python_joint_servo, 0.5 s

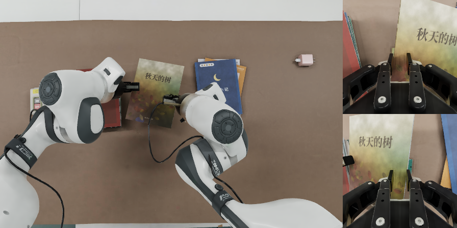R joints 33 18 0 -113 6 158 38, 594 -6 110, 35 29 -89, -9 -93 -34, 26. L joints -14 18 -11 -112 -25 149 2, 640 141 93, 22 -37 -90, -9 -93 36, 26. Camera 455 11 861, 11 0 -99, -1 -100 0
right.servo_j([0.576, 0.315, -0.008, -1.976, 0.102, 2.763, 0.666])
right.gripper.move(0.026)
left.servo_j([-0.237, 0.311, -0.197, -1.960, -0.434, 2.594, 0.031])
left.gripper.move(0.026)

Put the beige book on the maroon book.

right.servo_j([0.663, 0.508, 0.007, -1.706, 0.064, 2.734, 0.750])
left.servo_j([-0.149, 0.195, -0.231, -2.093, -0.575, 2.589, 0.165])
